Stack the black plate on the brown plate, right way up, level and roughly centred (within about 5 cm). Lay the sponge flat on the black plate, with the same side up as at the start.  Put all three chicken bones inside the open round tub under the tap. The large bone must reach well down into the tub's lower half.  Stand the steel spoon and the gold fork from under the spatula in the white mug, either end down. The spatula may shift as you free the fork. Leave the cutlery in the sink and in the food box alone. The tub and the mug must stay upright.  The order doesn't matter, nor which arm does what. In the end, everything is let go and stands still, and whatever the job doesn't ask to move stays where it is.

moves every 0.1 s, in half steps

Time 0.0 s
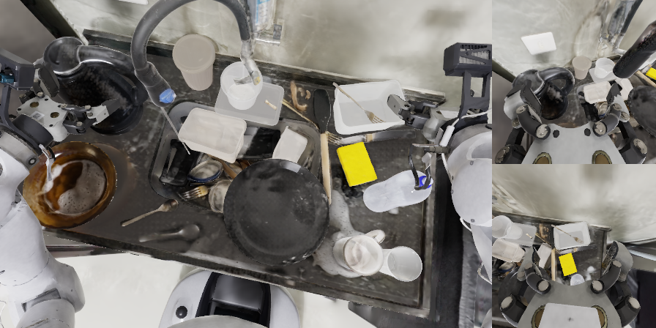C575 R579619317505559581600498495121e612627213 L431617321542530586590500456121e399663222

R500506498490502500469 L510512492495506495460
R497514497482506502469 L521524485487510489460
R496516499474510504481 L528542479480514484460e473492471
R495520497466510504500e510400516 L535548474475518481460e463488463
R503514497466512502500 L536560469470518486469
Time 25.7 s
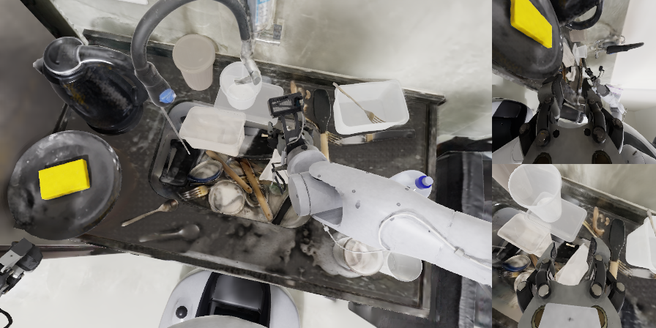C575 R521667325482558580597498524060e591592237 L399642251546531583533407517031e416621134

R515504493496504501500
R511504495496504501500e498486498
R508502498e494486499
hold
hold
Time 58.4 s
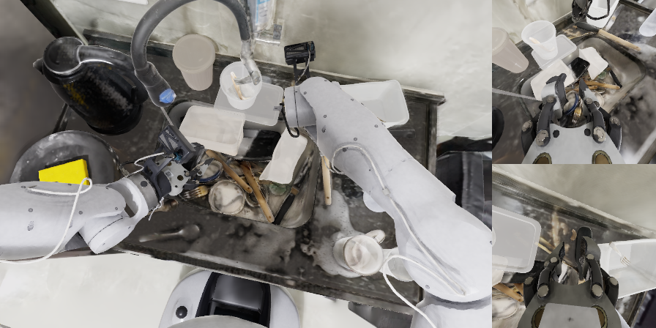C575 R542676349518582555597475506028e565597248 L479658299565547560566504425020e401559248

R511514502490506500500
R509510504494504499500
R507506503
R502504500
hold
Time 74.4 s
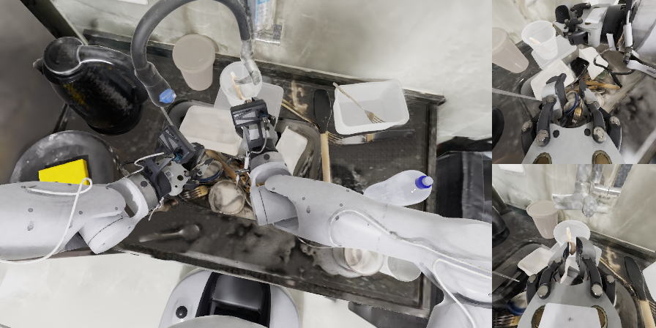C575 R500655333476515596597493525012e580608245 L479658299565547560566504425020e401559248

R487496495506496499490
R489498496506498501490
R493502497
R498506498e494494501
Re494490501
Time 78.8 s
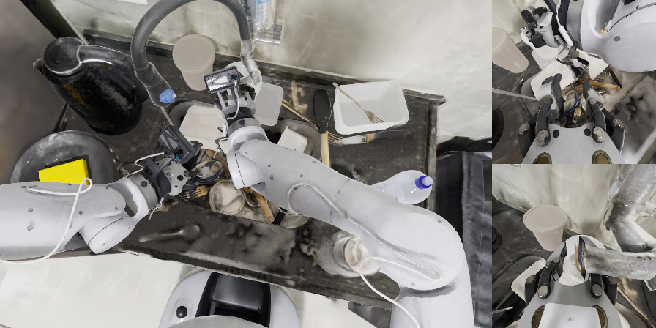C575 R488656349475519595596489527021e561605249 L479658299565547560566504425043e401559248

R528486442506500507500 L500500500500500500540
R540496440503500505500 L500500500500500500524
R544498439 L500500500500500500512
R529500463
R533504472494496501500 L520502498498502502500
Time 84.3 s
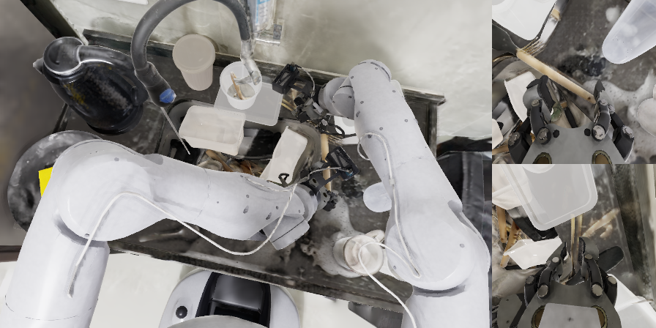C575 R533685340464590525557500582021e565604249 L555682290561567543558499418076e458586267

R498512500 L500512500
R500512502 L500512502
R500508502 L500508502
R502504502
hold
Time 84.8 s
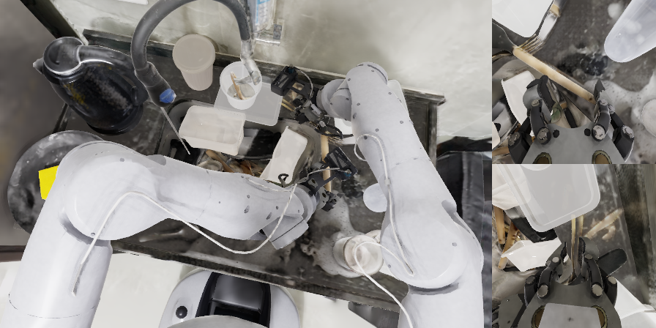C575 R533687340464590525557500582021e564606249 L555684290561567543558499418076e458587267

hold
hold
R502500502500500500480 L500500500500500502475
R500500500500500500480 L500500500500500502475
R500500500500500500491 L500498500500500500486
hold
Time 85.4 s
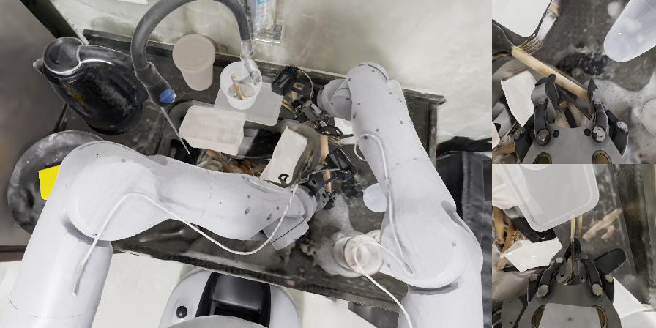C575 R533687340464590526557500582005e564606249 L555684290561567542557500418053e459587267

hold
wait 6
R506500507500510500497
R512500516500522500497
R514500515500526500497
R515500513498526500497
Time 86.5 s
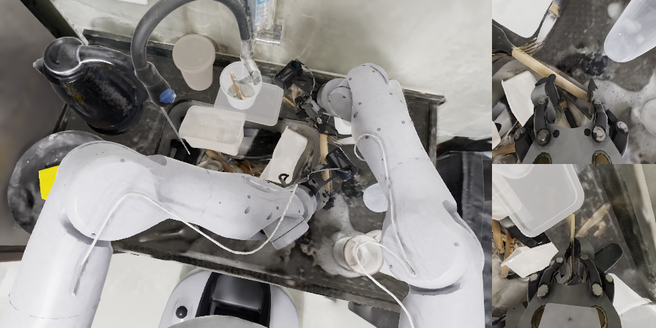C575 R535687343468590531569500572005e565605249 L555684290561567543557500418053e458587267

R508494508503514505497
R501486506510502510497
R494482512510500510497
R490482521510504510497
R479478527513504513497
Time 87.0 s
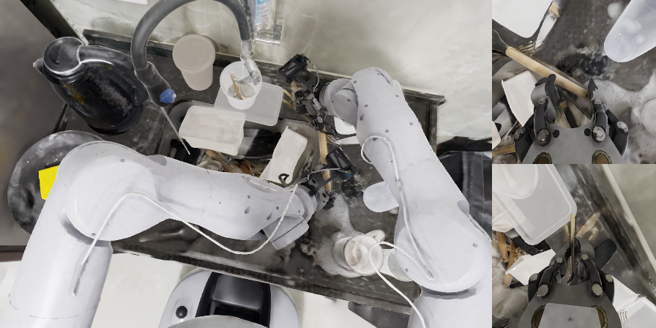C575 R533683347462584540572500569005e568603248 L555684290561567543557500418053e458587267

R478474528516502515497
R483468533518506516497
R488464536521510520497
R492456539523514521497
R498452537523518519497
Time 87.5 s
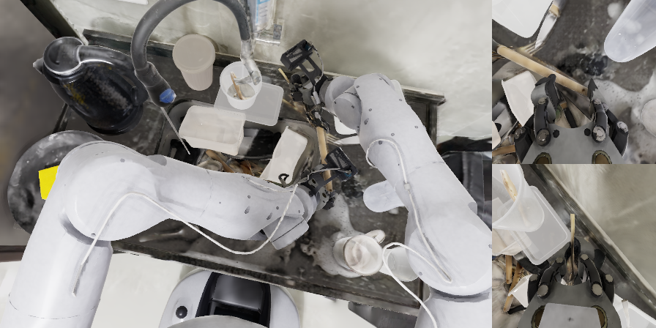C575 R529675356454567558578500563005e572602247 L555684290561567543557500418053e458586267

R498450527522520516497
R497450515520522514497e542482484
R496432499515514511497e547472479 L490476492
R493414489513506511497 L478452484
R501414479513504511497 L468450487498500502500
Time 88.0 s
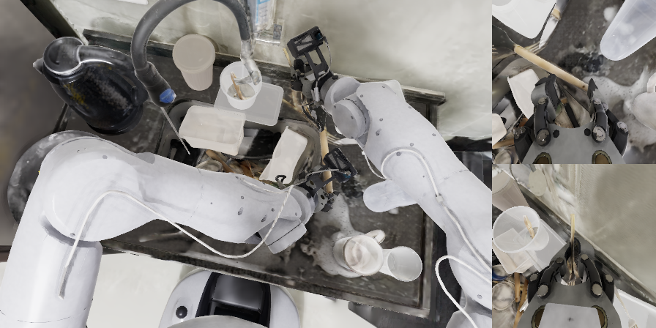C575 R527659357456553573585500552005e582596242 L552678288561567542557499418053e455582267

R506430464511502512497 L460462486497500505500
R509442459508502510497 L459468489497500505500
R512446452507500513497 L449478491495502507500
R514450446507500515497 L437486492492502512500
R520452442509502514497 L429488494493502514500
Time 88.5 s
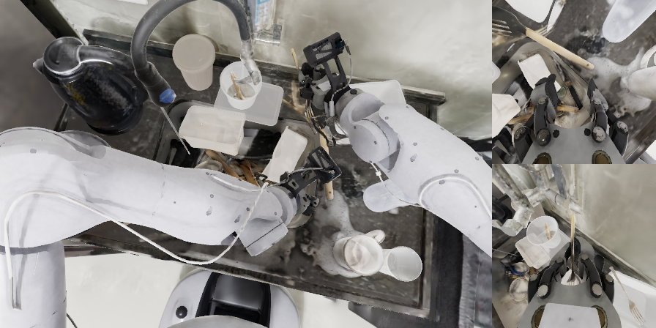C575 R529646345451542576585506552005e595588233 L538673284555574537556499417053e445572265

R511470465506500509497e542502466 L458490497497502507500
R512476464504500507497e542508466 L456492498497502507500
R518470451507500511497 L441494491492502512500
R522464442507500513497 L429490494493502514500
R519474465504502509497 L454490498495502507500e461486492
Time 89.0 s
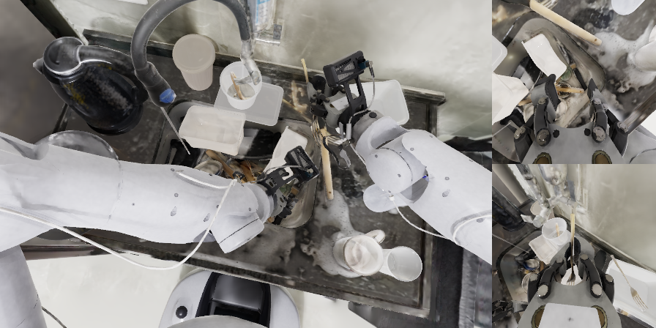C575 R532639334447534578584511552005e606588222 L524671282549581531555499416053e435564262

R518476463504500509497 L452494498495502507500e459490493
R521472448506500509497 L439496491494502512500
R528468440507500511497 L428496492493502514500
R520478463506500509497 L456494498495502507500
R520478463506500509497 L453496500497500507500
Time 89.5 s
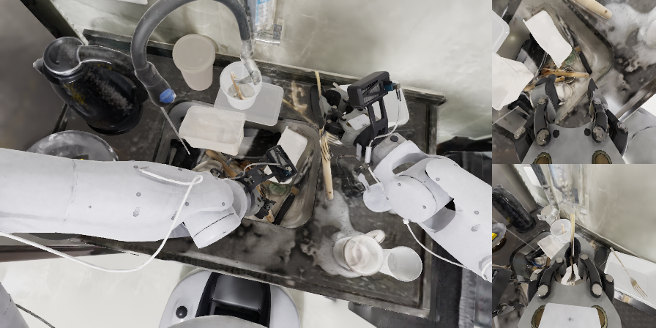C575 R537633323444526579583515554005e614590210 L511670280543587526553499415053e426560259

R521476446504500509497 L437500492494502512500
R528470440505500511497e539530426 L426500492493502514500
R520478463504500507497e525526449 L454500498495502507500
R520480463504500509497 L454502498497502507500e467498489
R521480446506498509497 L437504492494504512500
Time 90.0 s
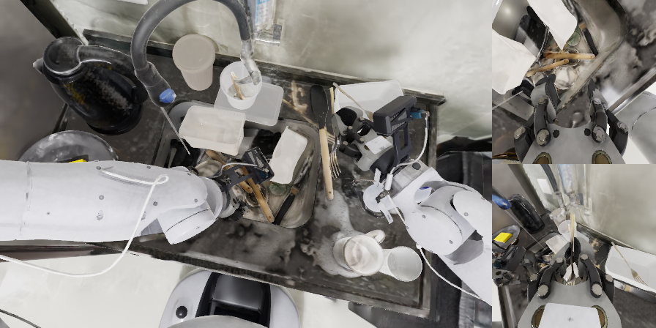C575 R541628310441519579581519556005e621595196 L496670277535592520550499414053e418557255

R529476438507500511497 L428504490492504512500
R520482461504500507497 L454502498497500507500
R519484459504500507497 L452504498497500507500
R522484444506498509497 L437506492494504512500
R529482436507500511497 L426506492493502514500
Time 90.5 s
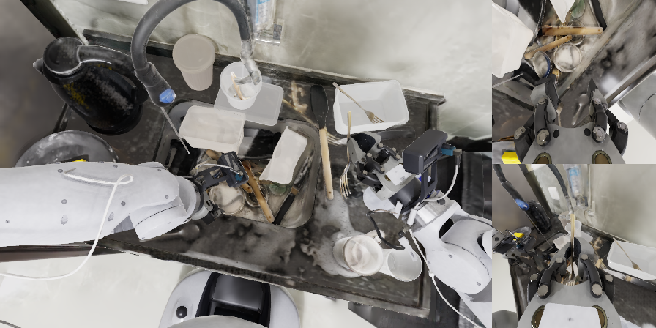C575 R546624297439512578578522558005e624604179 L480672275526596513548499412053e410555250

R522486460504502507497 L454502498496502509500
R519488459504500507497 L454506498498502509500e473504490
R520490444506498507497 L439510493494502512500e468506487
R529490438506500509497 L428512490491502514500
R522492460506500507497 L454506496496500509500
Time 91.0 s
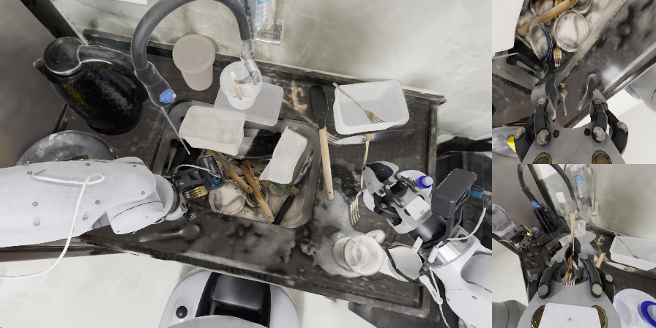C575 R551622284437505577576524560005e621616161 L466674273517598508546499411053e404555246

R522492460506502507497 L454508496496500509500
R522494444506500507497 L439514491495504513500
R525496439506500507497 L433516493493502516500
R522496460505500505497e471518445 L456510494494500510500
R517500467505500505497e476508456 L463508498498500509500e487506497
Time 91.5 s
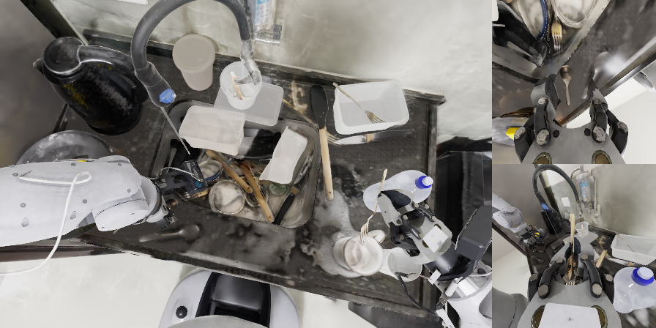C575 R556621272435499576574524563005e615624146 L453677271507600503544499410053e402554244

R515504466 L463508498498500509500
R516504470503502503497 L466510495495500507500
R511502475 L473508498495502507500
R508500480503500503497 L478506501497500507500
R507500484 L480506500
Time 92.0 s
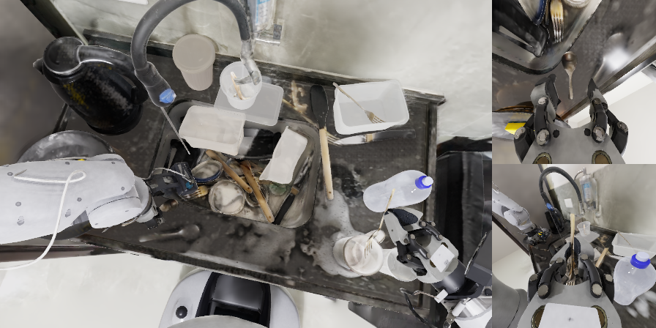C575 R558622265435495576573525564005e609627139 L446678270501600500543499410053e401555244

R508502488 L484506500499500504500
R508502488 L487504499
R506500488502500502497 L487504499499502504500
R504500489 L485504499
R504500491 L485504499
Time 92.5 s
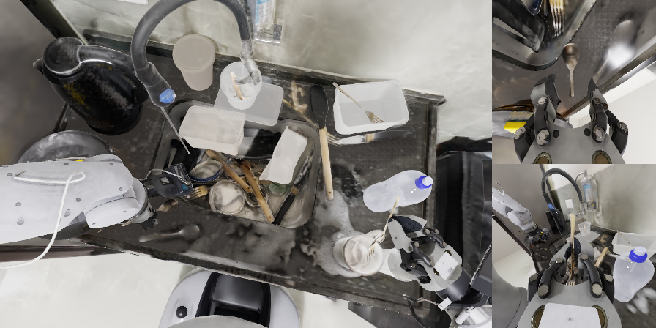C575 R559622263435494575572524565005e607628136 L443679270498600499542500409053e401555244

R503500493 L492502500
hold
hold
hold
hold
R502520498 L500512500498500500475
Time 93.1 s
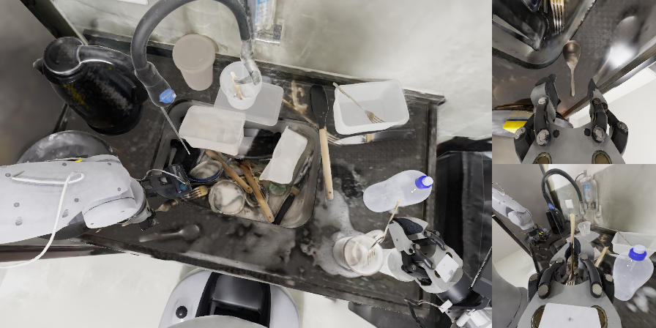C575 R559623262435494575572524565005e606628135 L442680269498600499543500410048e401555244

R501542496 L500524500498502500475
R505560495 L500530500500502502486
R505564493 L500528500
R505540497 L500518498
R505534497 L498514500
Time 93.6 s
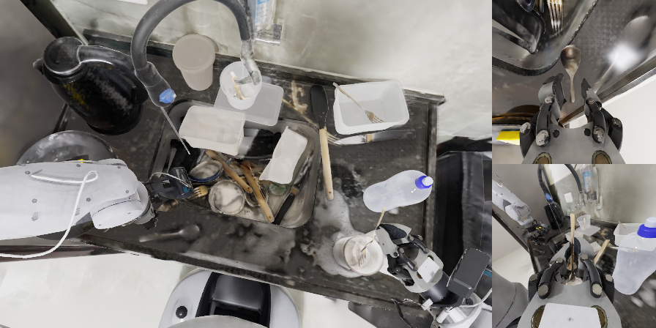C575 R559635260434494575572524565005e604630133 L442685269497600499542500409029e402558248

R503538497 L498514502
R505538497 L500516500
R504520499 L500510500
R504516501e507494505 L500504500
R502518500e507492505
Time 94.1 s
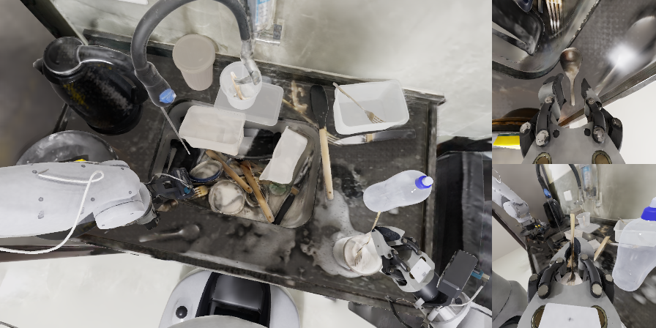C575 R560641259435493575572524565005e604631133 L442687269497600499542500409029e403559250

R502524498
R502518500
R502514500
R502514500
R502514500
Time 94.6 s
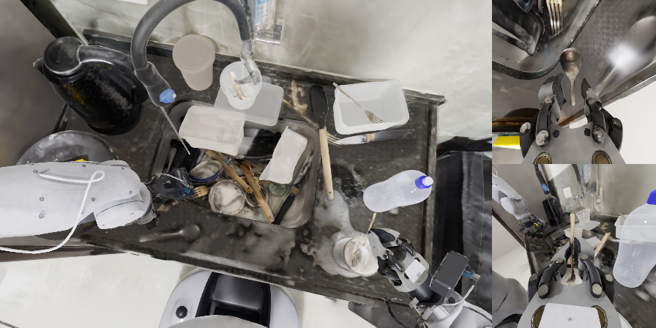C575 R560646259435494575572524565005e604631134 L442687269497600499542500409029e403559250

R502512500e508492506
R502508502e510490506
R500508502
hold
hold
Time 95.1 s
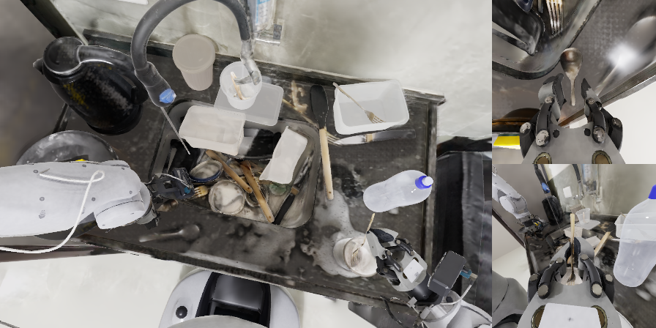C575 R560647259435494575572524565005e605630134 L442687269497600499542500409029e403559250

hold
L498500500500502500471
L500500500500502500471
L500500500500500500485
L500500498498500500491
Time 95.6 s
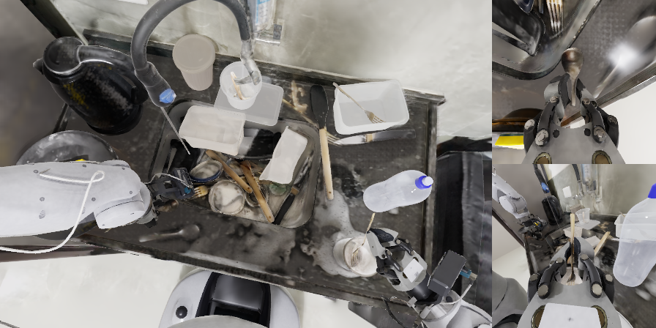C575 R560647259435494576572524565005e605630135 L442687270497600499541500409009e403559250

L500500498498500500491
L498500500500500500491
hold
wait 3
R500500500500500500540 L522480499504504491492
R500500500500500500540 L545462498507508484492
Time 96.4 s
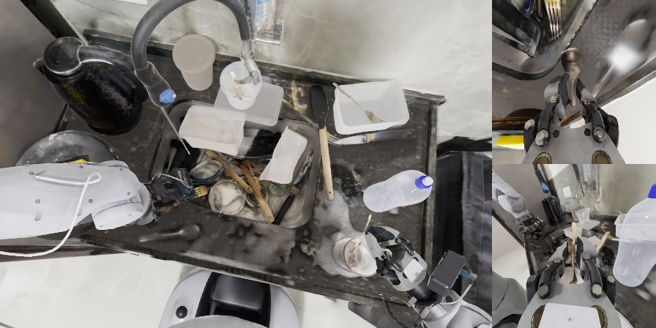C575 R560647259435494576572524565014e605630135 L443686269499600499540499409009e402559249

R500500500500500500536 L560450501508508480492
R500500500500500500517 L562450502510508479492
R500500500500500500506 L562450500510508479492
L543466499505506487492
R509496494 L545468498505506487492e481504488
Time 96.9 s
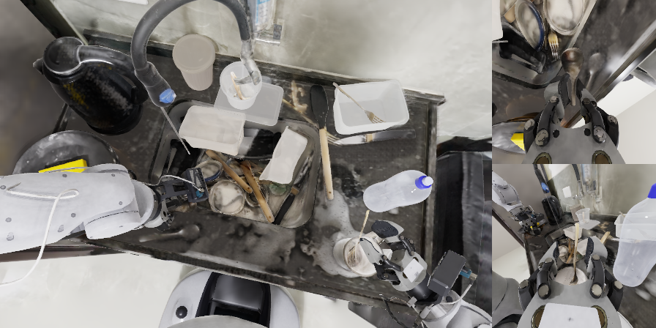C575 R560647259435494575572524565050e605629134 L458675269516599505534499406009e398556242

R518494490500504500500e497482488 L558462495507508484492e479506490
R524494490498506500500e494480483 L566458493506508482492
R512498491 L544470496505506487492
R520490489498504500500 L544472496505506487492
R531484485496506499500 L557466491505506485492
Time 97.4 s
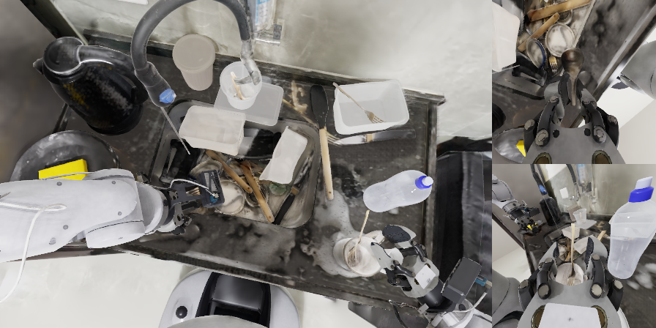C575 R566645256438495578575525561050e603626131 L471667267529595508529499404009e395556240

R539482483496508499500 L567462489504506483492
R528488488498506500500 L545474492504506489492
R528488489498506500500e493476487 L545476492504506489492
R539484489496508499500e495470485 L559470487503506485492
R544482488496508499500 L566466485503508485492
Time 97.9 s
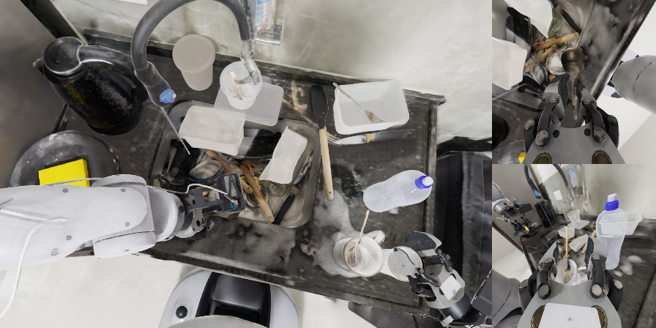C575 R574641254442497581578527557050e600622127 L483660265540591509525499403009e396556241

R531490491498506498500 L545478490502506489492
R532490495498506498500 L545478490502504489492e505508511
R539484493496508501500 L559472487503504485492
R548480493496508499500 L568466485504506481492
R534488494498506498500e499476494 L545478490501506487492
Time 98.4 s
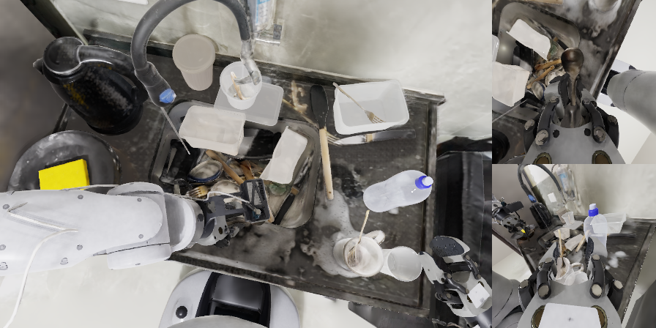C575 R584637252447499585581528551050e598618124 L498652261553585509520498402009e399556244

R530488495498506498500 L546482487501506487492
R534488494496506499500 L562478484502504483492
R540484497496508499500 L567474479502506481492
R528490498498506498500 L546482486501506487492
R520492498 L546484486503504485492
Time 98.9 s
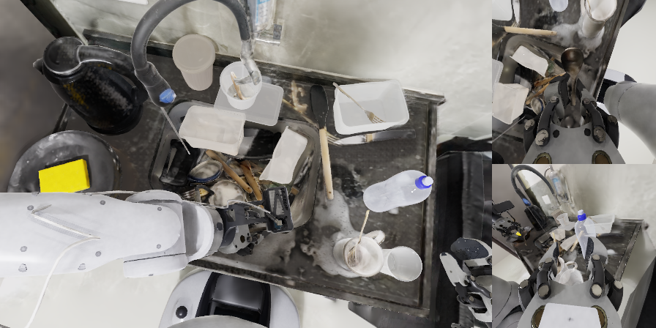C575 R592634252452501588584529546050e598614123 L512647258564576508516497401009e404557248

R518492496498502500500 L562480482503504479492
R520492498498504500500 L568482472501506479492
R514496497 L545490480501504485492
R508498498 L545488482501504485492e520518526
L561482480501506479492
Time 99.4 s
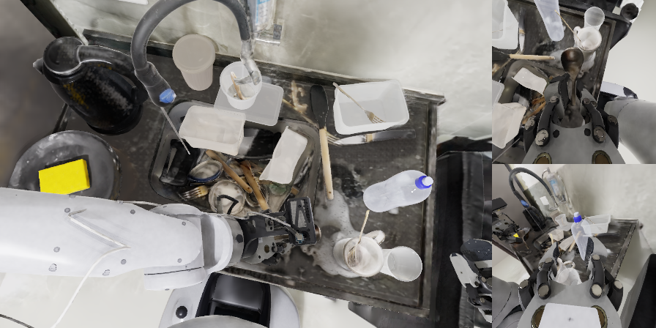C575 R595632251453502588585529544050e598613123 L524643254575566508513497401009e410559253

L570480474501508477492
L545488482501504485492
L547490481502504483492
L564486482503506477492
L565488477501508477492
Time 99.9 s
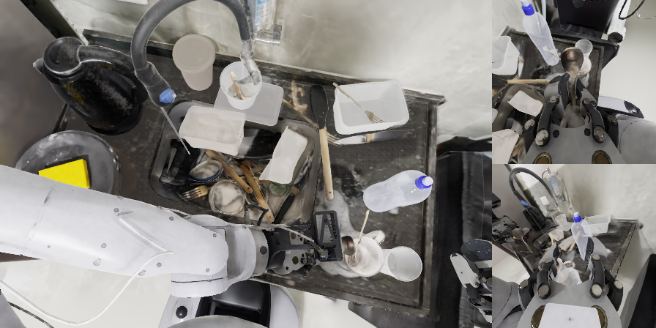C575 R595632251453502588585529544050e598613123 L541639249587548505507498400009e420564261

L565488479501508475492
L563492480502508473492
L553496482501506477492
L532500489499504488492
L527496492500504490492
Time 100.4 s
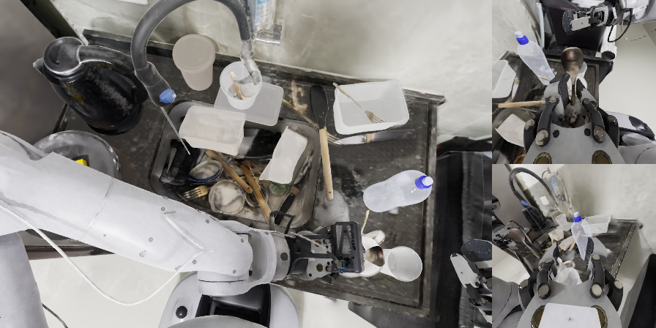C575 R595632251453502588585529544050e598613123 L553637246595532501501498400009e431572266

L529494491501504487492
L528496489502504489492
L523496493500504492492
L520494496500502492492e510524510
L516496496500502492492e508522508
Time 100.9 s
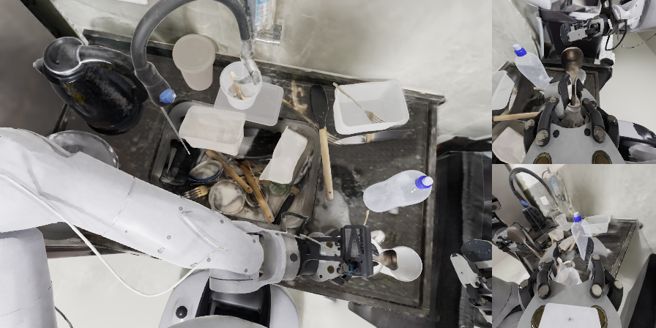C575 R595632251453502588585529544050e598613123 L559636245597524499499500400009e435577269

L515498493499502494492
L515498495499502494492
L515496495501502494492
L511496495
L507498496
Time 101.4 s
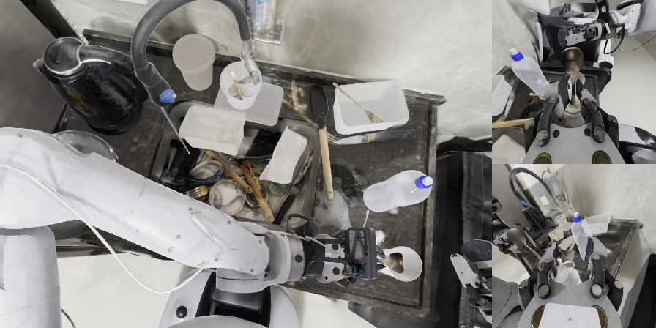C575 R595632251453502588585529544050e598613123 L561636244598520498498500400009e437579269

L504496499
L502496500
L502496500
L502496500
hold
hold
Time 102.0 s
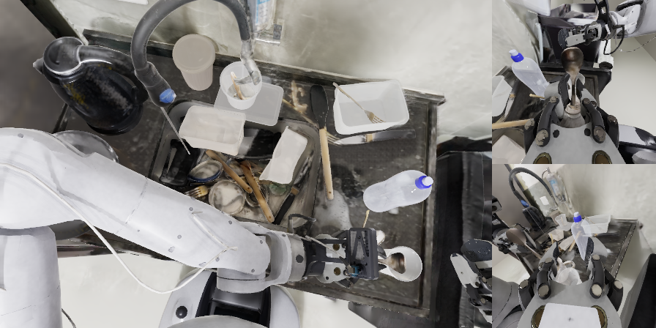C575 R595632251453502588585529544050e598613123 L562636244598520497497500400009e437579269

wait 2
L502524500
L502546500
L500562498
L500554498
L500546498
